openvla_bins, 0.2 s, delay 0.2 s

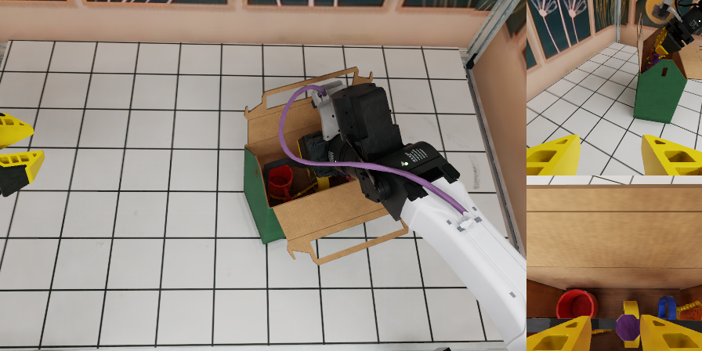R 93 -56 745, -29 -24 93, 93 -32 21, 30. L -308 -41 594, 82 -33 48, 52 78 -35, 40. Camera 859, 5 -44 -90

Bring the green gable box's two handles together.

141 125 110 134 122 123 83 155 114 123 120 127 134 111
